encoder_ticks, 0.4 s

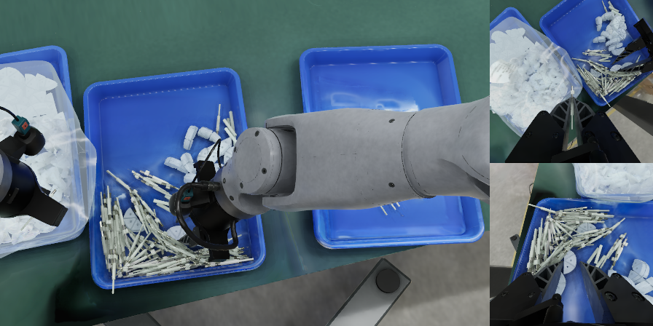R joints -17 -79 -40 -71 62 6 19, 339 97 15, -6 55 -83, 99 12 0, 27. L joints 7 -17 21 -111 -94 53 15, 348 269 134, 14 -9 -99, -52 -86 0, 3. Camera 105 15 887, 36 -2 -93, -5 -100 0
1852,1146,1589,1238,2749,2118,2269,27,2133,1851,2292,790,983,2654,2216,3

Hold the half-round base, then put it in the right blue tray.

1852,1144,1590,1238,2751,2120,2271,24,2133,1851,2292,790,983,2654,2216,0
